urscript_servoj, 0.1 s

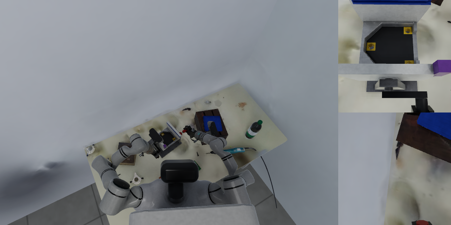R joints 20 107 -100 -93 -136 -53 253, 467 -113 115, 62 45 -64, -52 -38 -77, 18. L joints -39 -100 109 111 129 99 -188, 306 93 114, 18 -25 -95, -81 -59 0, 18. Camera -146 48 1287, 54 -4 -84, -4 -100 2
servoj([0.3408, 1.8626, -1.7401, -1.6218, -2.3755, -0.9200, 4.4204]) # right
rq_move(184) # right
servoj([-0.6860, -1.7456, 1.8986, 1.9337, 2.2552, 1.7260, -3.2781]) # left
rq_move(184) # left

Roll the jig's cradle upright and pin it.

servoj([0.3361, 1.8682, -1.7463, -1.6307, -2.3859, -0.9191, 4.4293]) # right
rq_move(255) # right
servoj([-0.6854, -1.7516, 1.8983, 1.9349, 2.2593, 1.7259, -3.2829]) # left
rq_move(255) # left
